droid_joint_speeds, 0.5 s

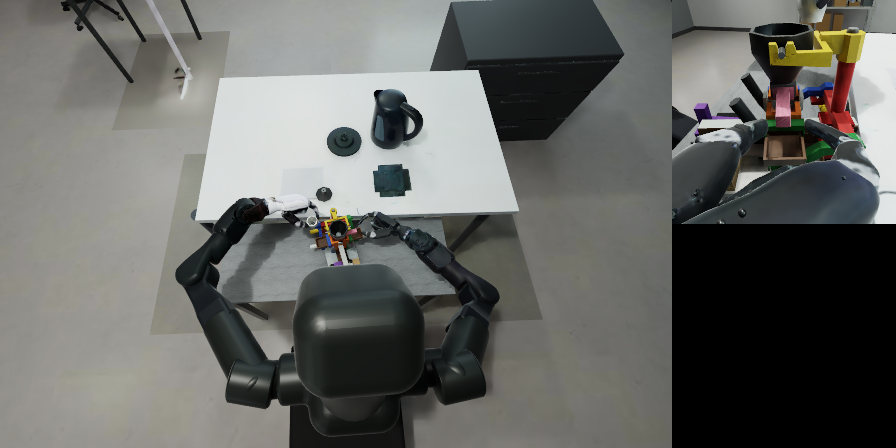R joints -37 -38 47 11 41 3 9, 466 -61 69, -21 94 -25, 98 22 -1, 30, tips -1 99 167, -3 151 182, -10 98 117, -31 99 119, -48 100 120. L joints -63 45 -61 23 -17 -25 -31, 467 110 139, -41 -46 -79, 59 -79 15, 35, tips -7 108 159, -6 168 168, 8 110 110, 33 113 109, 41 114 111. Camera 40 24 1092, 40 1 -92, -2 -100 -2

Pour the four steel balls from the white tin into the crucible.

[0.00, 0.00, 0.00, 0.00, 0.00, 0.00, 0.00, 0.60, 0.000, 0.000, 0.000, 0.000, 0.000, 0.000, 0.000, 0.000, 0.000, 0.000, 0.000, 0.000, 0.000, 0.000, 0.000, -0.18, -0.21, 0.07, 0.10, 0.02, 0.26, -0.28, 1.00, 0.000, 0.000, 0.000, 0.000, 0.000, 0.000, 0.000, 0.000, 0.000, 0.000, 0.000, 0.000, 0.000, 0.000, 0.000]
